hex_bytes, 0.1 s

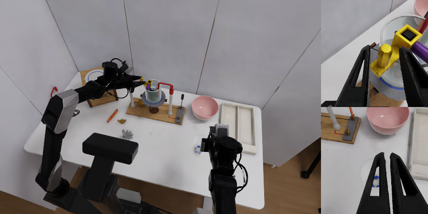R 202 686 374, 7 42 90, 100 0 -8, 6. L -93 720 690, 81 35 48, 51 0 -86, 33. Camera 965, 0 81 59, 100 0 0

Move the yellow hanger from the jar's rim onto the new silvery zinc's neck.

800800800800800800F1F7F47F7803800800800FFF
